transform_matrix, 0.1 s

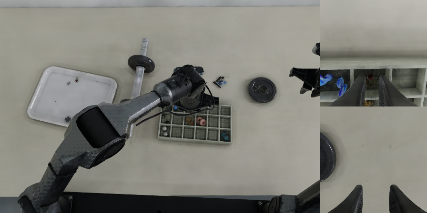R 347 -423 107, 3 -1 -100, -33 -94 0, 26. L 315 -78 39, 8 -11 -99, -7 -99 10, 13. Camera 0 2 855, 36 2 -93, 3 -100 -1
right matrix: 0.943 -0.331 0.026 0.347 -0.331 -0.944 -0.011 -0.423 0.028 0.001 -1.000 0.107; gripper: 0.026
left matrix: 0.994 -0.069 0.084 0.315 -0.060 -0.992 -0.108 -0.078 0.091 0.103 -0.991 0.039; gripper: 0.013

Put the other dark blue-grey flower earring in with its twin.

right matrix: 0.943 -0.331 0.025 0.347 -0.331 -0.944 -0.010 -0.423 0.027 0.001 -1.000 0.106; gripper: 0.025
left matrix: 0.994 -0.073 0.087 0.316 -0.063 -0.992 -0.108 -0.078 0.094 0.102 -0.990 0.041; gripper: 0.022
